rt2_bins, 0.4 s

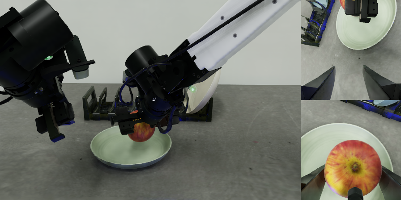R 323 17 69, 62 30 -73, 44 -90 1, 67. L 200 145 158, 70 -14 -70, -68 -42 -60, 38. Camera -227 -31 345, 93 5 -35, 5 -100 0

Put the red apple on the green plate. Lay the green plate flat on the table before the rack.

0 127 139 114 128 128 128 93 128 128 128 128 128 128 145
